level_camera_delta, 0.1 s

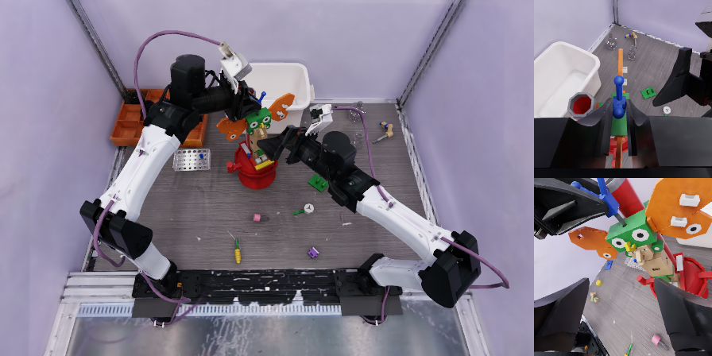R 18 640 478, -68 5 73, 61 58 53, 86. L -27 574 549, 85 24 47, 48 1 -88, 16. Camera 968, 0 87 49, 100 0 0

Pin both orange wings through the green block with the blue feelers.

R500500500500500500501 L500503500499500500484
